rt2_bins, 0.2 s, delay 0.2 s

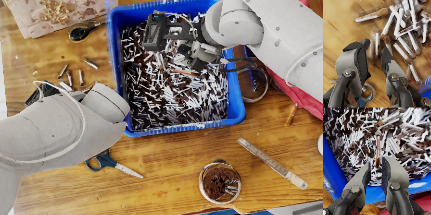R 558 -68 130, 11 33 -94, 95 -33 0, 14. L 487 186 15, 26 27 -93, 73 -69 1, 14. Camera 190 45 962, 31 -5 -95, -15 -99 0

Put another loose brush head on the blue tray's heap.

0 128 128 128 128 128 128 226 128 128 126 128 128 128 227
